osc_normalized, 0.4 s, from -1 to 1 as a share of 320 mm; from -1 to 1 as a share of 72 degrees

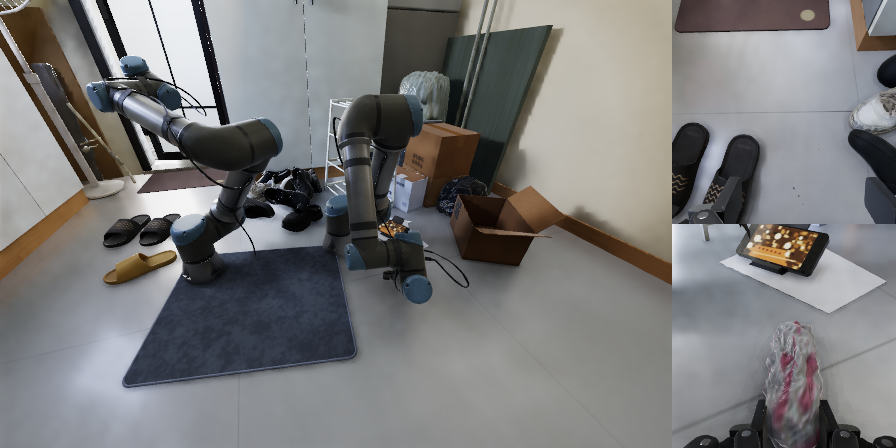R -255 -441 21, 74 -35 -58, -43 -90 -1, 37. L 375 345 425, 49 3 -87, 0 -100 -3, 88. Camera -847 3 700, 80 -25 -54, -30 -95 0

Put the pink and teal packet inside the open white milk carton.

[-0.043, 0.016, 0.141, 0.002, 0.002, 0.003, 1.00, 0.000, 0.000, 0.000, 0.000, 0.000, 0.000, -1.00]
